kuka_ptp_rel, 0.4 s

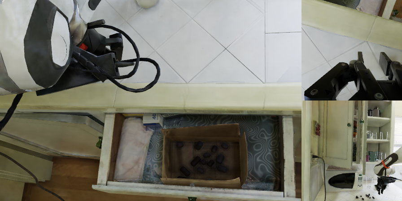R joints 1 10 -19 -123 3 135 -6, 544 -174 86, 2 -2 -100, 24 97 -2, 33. Camera 174 -311 711, 38 11 -92, -35 -90 -26

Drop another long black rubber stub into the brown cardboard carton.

PTP_REL {A1 -0.04, A2 5.45, A3 2.44, A4 3.29, A5 1.16, A6 2.15, A7 -1.63}
GRIP(32.6)
